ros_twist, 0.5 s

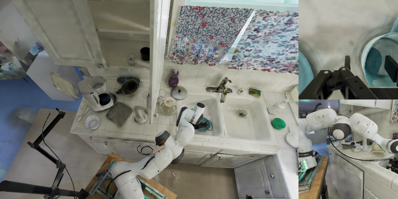R 692 -177 50, -22 -5 -97, -70 71 12, 56. Camera 5 -142 1517, 45 27 -85, 52 -85 0

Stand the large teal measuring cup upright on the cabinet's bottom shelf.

twist: {linear: {x: 0.000, y: 0.000, z: 0.001}, angular: {x: 0.00, y: 0.01, z: 0.00}}
gripper: {position: 0.056}
